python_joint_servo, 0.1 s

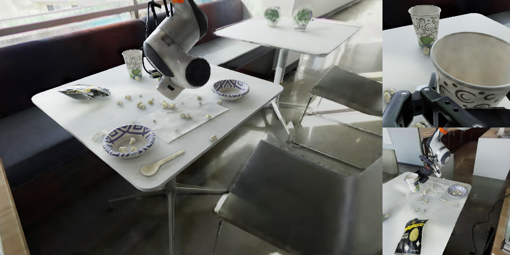R joints -18 47 22 -102 83 129 37, 687 204 117, 30 89 -35, 95 -32 0, 80. Camera 218 -531 473, 51 64 -58, 78 -63 -2
arm.servo_j([-0.315, 0.812, 0.387, -1.776, 1.444, 2.250, 0.644])
arm.gripper.move(0.080)

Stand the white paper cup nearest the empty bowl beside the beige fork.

arm.servo_j([-0.320, 0.805, 0.389, -1.782, 1.441, 2.241, 0.645])
